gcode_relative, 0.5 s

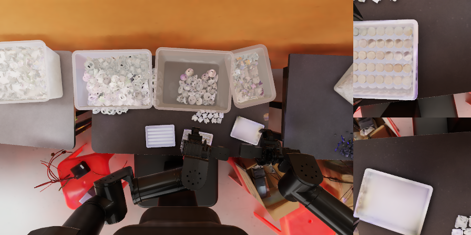R 129 -349 61, 0 -1 -100, 100 -8 0, 107. L 136 -66 18, -1 0 -100, -98 20 1, 96. Camera 303 12 950, -7 -1 -100, 0 -100 1

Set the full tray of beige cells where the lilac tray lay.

T2 G91 G1 X1.7 Y15.0 Z8.6 A0.0 B0.0 C-0.1 S90.4
